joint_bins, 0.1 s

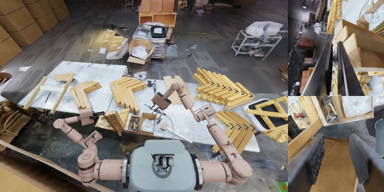R joints -11 99 57 -35 60 97 61, 525 15 468, -6 47 -88, -46 -79 -40, 31. L joints 35 68 -127 -82 -72 123 120, 460 474 505, 45 -84 -30, -41 10 -91, 4. Camera -103 62 1418, 64 4 -77, 2 -100 -3

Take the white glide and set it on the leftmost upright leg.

128 128 128 128 128 128 128 99 129 128 128 128 128 128 129 3
